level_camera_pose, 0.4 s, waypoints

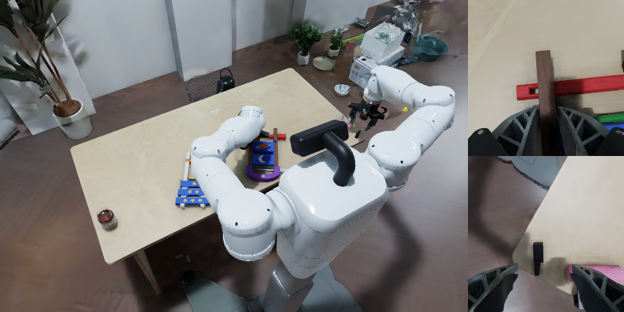R 554 1030 992, -2 100 0, -86 -2 51, 53. L 77 1074 949, 6 89 46, 99 0 -14, 16. Camera 1099, 0 78 62, 100 0 0
R639757498498600500414498551053 L519768487506589546599500486016

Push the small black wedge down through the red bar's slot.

R641759498501600500413500548054 L519768487506589546599500486000
